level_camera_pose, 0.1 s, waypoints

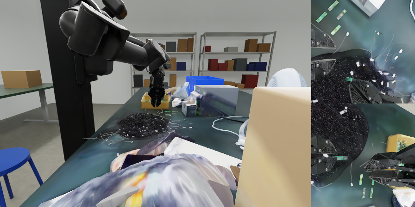R 7 220 873, -4 82 57, 100 -1 9, 8. L 27 204 973, 13 93 -34, -78 -12 -62, 25. Camera 323, 0 24 97, 100 0 0
R502555468496582557600499509008 L507551493513593466422488438025

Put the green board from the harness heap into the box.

R502555468495582557600500508002 L505545490513589457410492457026
